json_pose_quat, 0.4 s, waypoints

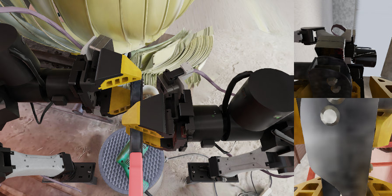R 3 13 571, 0 100 -5, -1 -5 -100, 35. L 64 10 584, 1 -100 -1, 4 -1 100, 59. Camera -100 -5 835, 50 -2 -87, 0 -100 2
{"right": {"position": [0.003, 0.013, 0.571], "rotation": [0.689, -0.725, 0.002, 0.002], "gripper": 0.035}, "left": {"position": [0.064, 0.010, 0.584], "rotation": [0.702, 0.711, 0.015, -0.011], "gripper": 0.059}}

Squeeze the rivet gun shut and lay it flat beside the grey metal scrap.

{"right": {"position": [0.004, -0.010, 0.575], "rotation": [0.699, -0.715, 0.002, 0.000], "gripper": 0.000}, "left": {"position": [0.065, 0.032, 0.578], "rotation": [0.694, 0.720, 0.009, -0.007], "gripper": 0.060}}
